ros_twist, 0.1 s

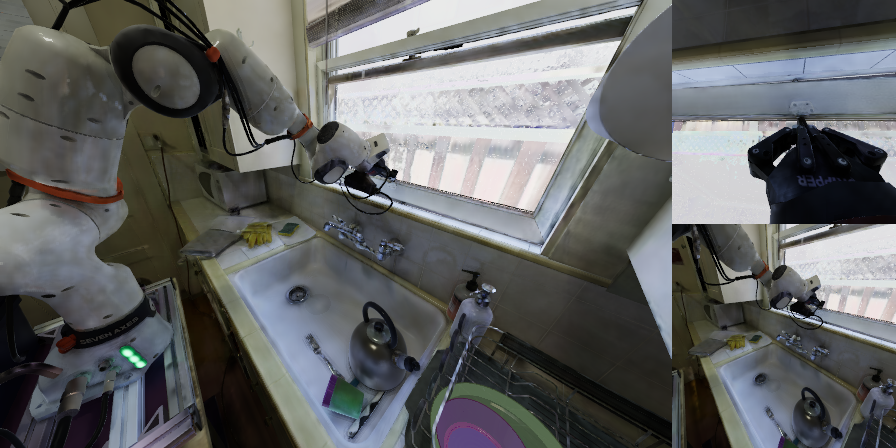R 826 -111 360, 87 -7 -49, 9 100 1, 0. Camera 176 -539 556, 57 67 -47, 76 -65 1

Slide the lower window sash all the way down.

twist: {linear: {x: 0.000, y: 0.000, z: -0.026}, angular: {x: 0.00, y: 0.00, z: 0.00}}
gripper: {position: 0.000}
